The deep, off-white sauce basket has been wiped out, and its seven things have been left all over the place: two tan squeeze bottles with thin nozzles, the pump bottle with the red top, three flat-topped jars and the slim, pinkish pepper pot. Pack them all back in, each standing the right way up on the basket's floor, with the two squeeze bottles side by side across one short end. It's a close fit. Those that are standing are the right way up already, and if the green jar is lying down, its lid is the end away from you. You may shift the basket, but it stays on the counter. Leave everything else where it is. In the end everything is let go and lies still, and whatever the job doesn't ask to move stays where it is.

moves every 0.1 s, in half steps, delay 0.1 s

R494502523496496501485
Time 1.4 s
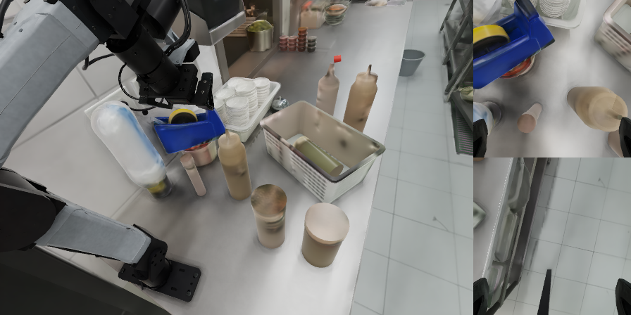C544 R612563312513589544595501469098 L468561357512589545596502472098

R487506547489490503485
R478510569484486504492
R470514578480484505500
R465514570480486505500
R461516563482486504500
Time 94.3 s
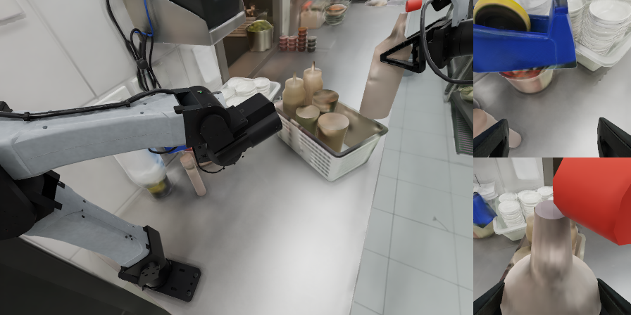C544 R574554371438535570576505565064 L477584354476557579596504527066

R487466498517496500490 L421508460494502508500
R493472504514496500490 L417514458494504508500
R493474504514496500490 L425508461494504508500
R494472506516496499490 L435508465494504511500
R494472506514496500490 L442516473493504515500
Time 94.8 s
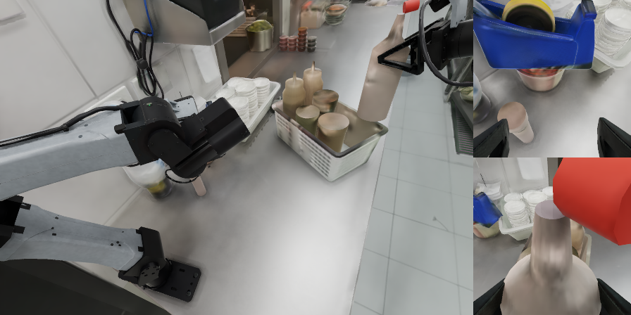C544 R572554370438535570576505565064 L467582349482556580596495526066

R493474504514496500490 L445524475490504518500
R493478501511496500490 L448526478490504518500
R493482499508496500490 L452524480491504517500
R494490497 L452524483493502515500
R496498499 L452522485494502514500
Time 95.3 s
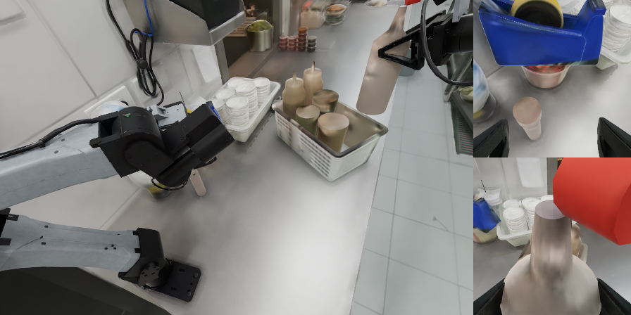C544 R572550370437531571575500566064 L463583346484557581597494523066

L456520487494502514500
R500506500 L463518486493502515500
R501506501 L470518487493502515500
R501506501 L472518488491500517500
R501504501 L470518487491500517500
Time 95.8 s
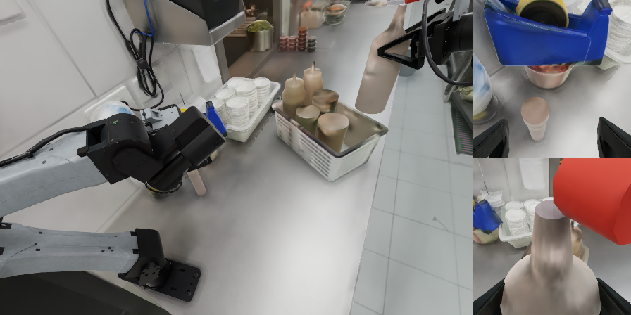C544 R571550370436530571574500567064 L461583346486556581597492522066

R501504501 L470518487491500517500
R501504501 L472518488493500515500
R501504501 L476512490493500513500
R501504501 L482506493496500510500
L490502496
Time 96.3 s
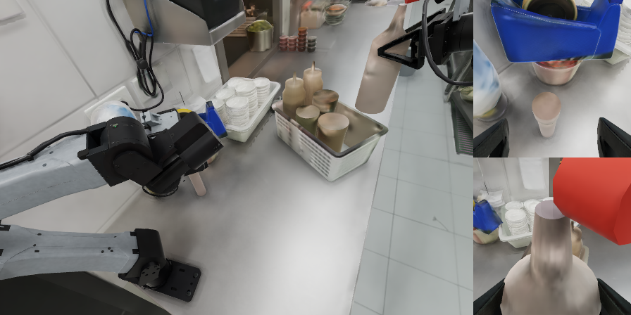C544 R571550370436530571574500567064 L458585345483558580597498522066

L496500499
hold
hold
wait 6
R503522503501500499490 L500510508
R506540506504500499490 L498520516
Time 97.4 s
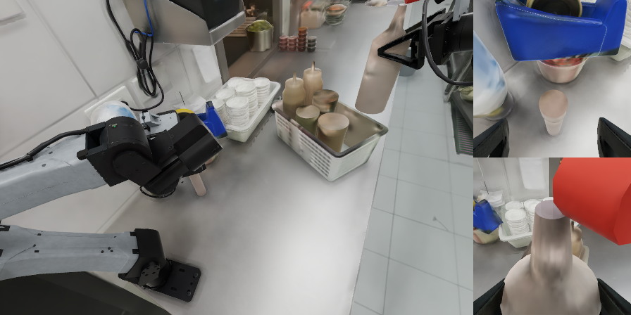C544 R571550370436530571574500567064 L457586344481558579598501522066

R506560506 L496540527
R506558506509500497490 L500552534
R504540507514500497490 L507554538
R503526509517500497490 L514548540503506494500
R503520509518500496490 L519536537504508493500
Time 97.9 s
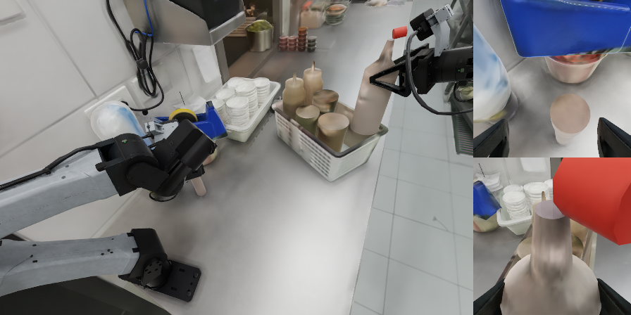C544 R571566370436534569574505567064 L453595349477559577597504526066

R500522508517500497490 L520528534504508493500
R500538506513500496490 L521512524504508493500
R499542507513500496490 L520504517504506493500
R499546510513500496490 L517498509504506493500
R500554511511502497490 L511502506501504496500
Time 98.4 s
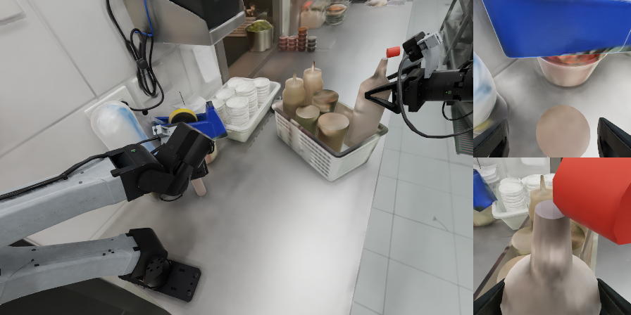C544 R571575370436532570574502567064 L454600353479558579597502524066

R501562513509502497490 L508504503
R503568517507502499490 L508502503
R503550517506502497490 L506502503
R503546514 L504502501
R500538511504502499490
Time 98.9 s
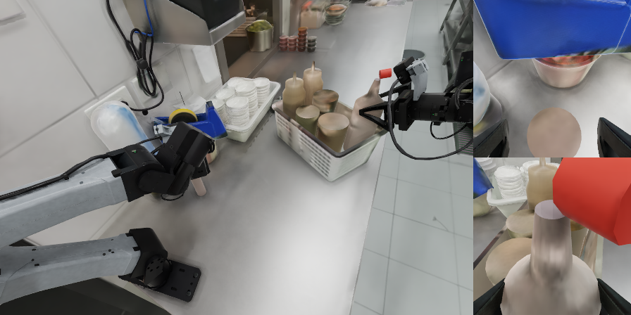C544 R570586370436531570574501567064 L455600354481558579597501522066

R501542510
R501540510
R500538508
R500532508
R500528508
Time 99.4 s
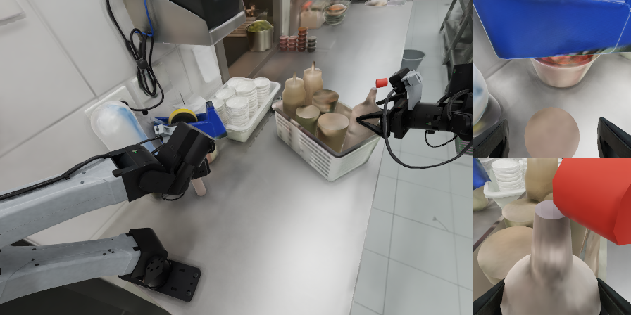C544 R570592370436530570574500567064 L455600354482558579598501522066

R501530507500502500490
R501532507
R501534507
R500530506
R501524504
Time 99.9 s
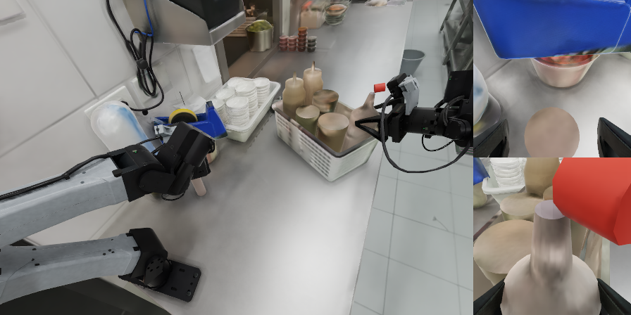C544 R570595370436530570574500567064 L455600354482558579598501522066

R501518504
R503516506
R503514506
R503516506
R501514504
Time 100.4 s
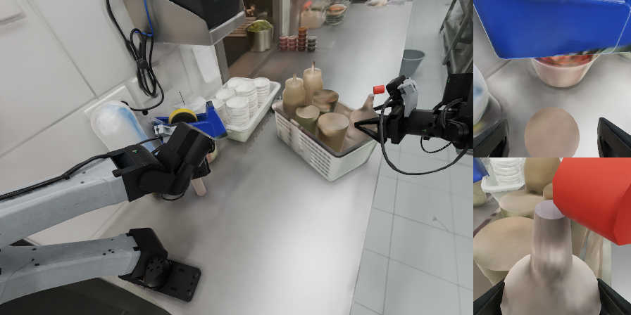C544 R570596371436530571574499567064 L455600354482558579598501522066

R500512503
R500504503
hold
hold
hold
